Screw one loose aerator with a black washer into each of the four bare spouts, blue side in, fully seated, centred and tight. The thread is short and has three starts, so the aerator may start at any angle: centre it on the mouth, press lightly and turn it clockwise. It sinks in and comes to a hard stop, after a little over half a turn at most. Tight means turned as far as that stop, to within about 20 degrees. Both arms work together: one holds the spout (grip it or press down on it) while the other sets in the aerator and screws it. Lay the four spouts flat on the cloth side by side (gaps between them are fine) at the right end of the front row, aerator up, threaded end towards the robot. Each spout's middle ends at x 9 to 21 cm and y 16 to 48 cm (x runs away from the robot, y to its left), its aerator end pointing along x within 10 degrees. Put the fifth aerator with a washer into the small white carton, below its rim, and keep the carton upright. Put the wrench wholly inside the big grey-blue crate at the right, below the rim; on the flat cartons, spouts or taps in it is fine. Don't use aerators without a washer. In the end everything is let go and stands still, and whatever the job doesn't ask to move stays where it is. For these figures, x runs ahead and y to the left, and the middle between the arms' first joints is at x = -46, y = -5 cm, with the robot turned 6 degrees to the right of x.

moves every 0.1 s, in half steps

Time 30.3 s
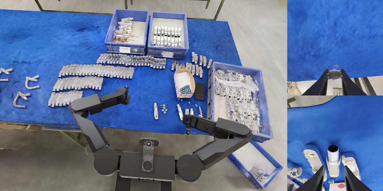C559 R589796366508594532403500523033e635709317 L465776395500600500597500478022e406707355

R500546494524498494500 Le506480500
R496528502520498496500 Le508474499
R496518504516500499500 L496496500
R498514500510500499500
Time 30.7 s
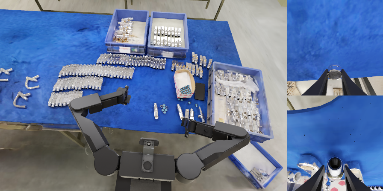C559 R590801367511589545403500523033e636717316 L465776395499600500598501478022e407704355

R498512496506498500500
R498508498506498500500
R498508496504500500500 Le506484500
R498506494500500500491 Le506484500
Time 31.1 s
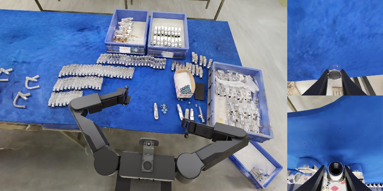C559 R590803368512586549403500523031e636719316 L465777394500600498598500478022e407703355

R496504494498500500491 L496496504
R496502498500500500482 L502498504
R494502496500498502482 L502498502
R494502496500498502491
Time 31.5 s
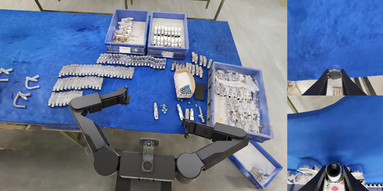C559 R590803367512586549403500523028e636719316 L465777395499600499598500478022e407702355

R496502496498500500491
R498502496498500500491
R494502496
R494490496
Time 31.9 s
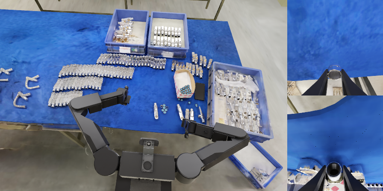C559 R590803367512586549403500523028e636718315 L465777395499600499598500478022e407702355

R494480496
R494448498
R494420500
R493398511506498502490
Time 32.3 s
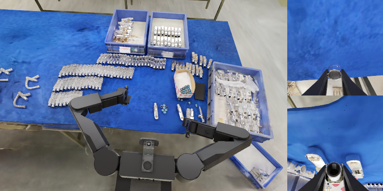C559 R591794366512588546403501524028e637714314 L465777395499600499598500478022e407702355

R489400507506498502490
R456408506504492502490 Le506486500
R426412506504484502490e473444534 Le506484500
R383426511506474502490e450456574
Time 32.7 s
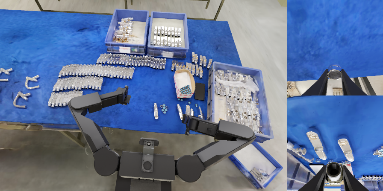C559 R583778366511588546402501521028e634705316 L465776395500600500598500478022e408700355

R363434515508472499490
R350460510504470502490 L500506498
R348478506502470504490e412512609 L502504498
R352498502498472504490e400516606
